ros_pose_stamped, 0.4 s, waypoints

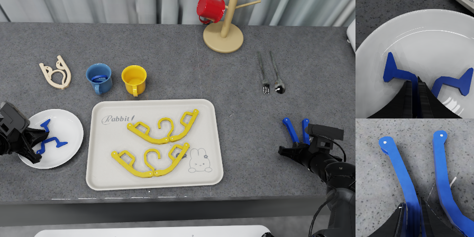R 279 -427 26, 65 -9 -76, -20 -98 -5, 13. L 335 317 23, 50 -46 -73, -69 -72 -1, 7. Camera 12 -16 745, 45 -7 -89, -5 -100 6
right_pose: {position: {x: 0.2789, y: -0.4274, z: 0.0262}, orientation: {x: 0.932, y: -0.100, z: 0.349, w: 0.013}}
right_gripper: {position: 0.0129}
left_pose: {position: {x: 0.3349, y: 0.3168, z: 0.0230}, orientation: {x: 0.862, y: -0.349, z: 0.343, w: 0.130}}
left_gripper: {position: 0.0070}

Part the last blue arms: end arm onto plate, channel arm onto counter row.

right_pose: {position: {x: 0.2774, y: -0.4292, z: 0.0213}, orientation: {x: 0.935, y: -0.097, z: 0.342, w: 0.017}}
right_gripper: {position: 0.0000}
left_pose: {position: {x: 0.3320, y: 0.3101, z: 0.0239}, orientation: {x: 0.859, y: -0.351, z: 0.342, w: 0.146}}
left_gripper: {position: 0.0000}
